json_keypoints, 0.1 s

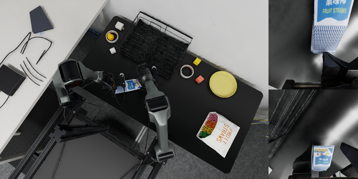R 318 -19 52, 0 -4 -100, -78 -62 3, 85. L 198 133 26, 5 -6 -100, -79 -61 0, 0. Camera 54 -104 1081, 18 11 -98, 48 -88 0
{"right": {"points": [318.1, -13.9, 171.6, 358.7, 13.5, 50.2, 276.9, -51.7, 53.2]}, "left": {"points": [191.6, 139.8, 145.5, 189.8, 126.6, 25.9, 205.6, 138.8, 26.0]}}

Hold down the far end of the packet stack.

{"right": {"points": [317.7, -10.5, 169.3, 358.1, 16.2, 48.0, 276.6, -47.7, 51.0]}, "left": {"points": [187.5, 142.5, 139.6, 184.7, 130.2, 19.9, 200.5, 142.4, 19.9]}}
